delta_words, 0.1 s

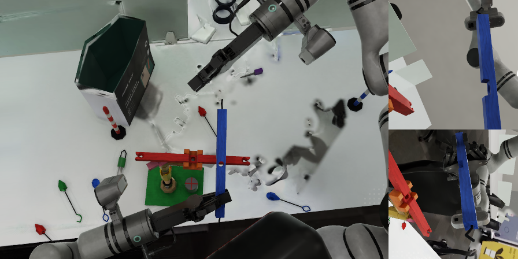R 8 547 297, -75 35 -55, -13 -91 -40, 30. L 52 651 119, 94 -10 33, 5 -90 -43, 14. Camera 1017, 0 93 36, 100 0 0

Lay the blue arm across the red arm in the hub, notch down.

R right 6 up 9 near 6 ccw 3 tipleft 4 open 1 L right 0 close 14
